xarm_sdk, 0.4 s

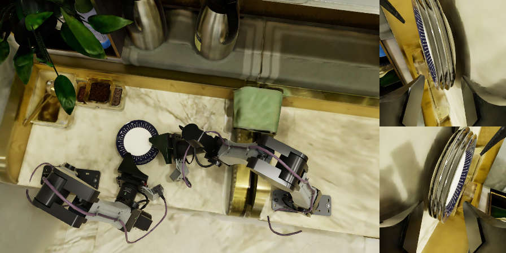R 152 115 34, -17 89 -42, -12 40 91, 57. L 79 199 32, 93 -16 -34, -33 10 -94, 52. Camera -42 -21 1087, 24 3 -97, 11 -99 0
right.set_servo_cartesian([152.1, 114.5, 34.0, 114.9, 2.4, -167.9])
right.set_gripper_position(558)
left.set_servo_cartesian([79.0, 199.1, 32.1, -110.0, 2.0, -100.5])
left.set_gripper_position(512)

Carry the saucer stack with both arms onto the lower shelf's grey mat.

right.set_servo_cartesian([155.8, 116.5, 19.4, 117.6, -0.3, -170.0])
right.set_gripper_position(149)
left.set_servo_cartesian([81.8, 193.7, 20.8, -113.1, 0.4, -100.1])
left.set_gripper_position(104)
